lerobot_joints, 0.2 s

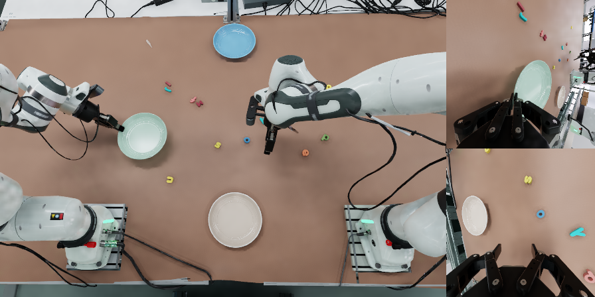R joints 29 16 18 -127 18 129 -43, 279 -120 100, -39 8 -92, 90 -20 -40, 76. L joints 2 11 8 -145 -46 123 65, 368 459 70, -19 -62 -76, -24 -72 65, 6. Camera -50 22 1040, 32 3 -95, 0 -100 -3
{"right_j1.pos": 29.3, "right_j2.pos": 15.8, "right_j3.pos": 18.4, "right_j4.pos": -126.8, "right_j5.pos": 18.0, "right_j6.pos": 129.0, "right_j7.pos": -43.3, "right_grip.pos": 85, "left_j1.pos": 2.0, "left_j2.pos": 11.4, "left_j3.pos": 7.8, "left_j4.pos": -144.6, "left_j5.pos": -45.9, "left_j6.pos": 123.3, "left_j7.pos": 64.9, "left_grip.pos": 7}

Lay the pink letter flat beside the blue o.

{"right_j1.pos": 27.3, "right_j2.pos": 11.0, "right_j3.pos": 13.9, "right_j4.pos": -131.8, "right_j5.pos": 8.9, "right_j6.pos": 135.8, "right_j7.pos": -44.0, "right_grip.pos": 85, "left_j1.pos": -4.4, "left_j2.pos": 1.2, "left_j3.pos": 2.9, "left_j4.pos": -152.4, "left_j5.pos": -43.8, "left_j6.pos": 123.7, "left_j7.pos": 60.0, "left_grip.pos": 0}
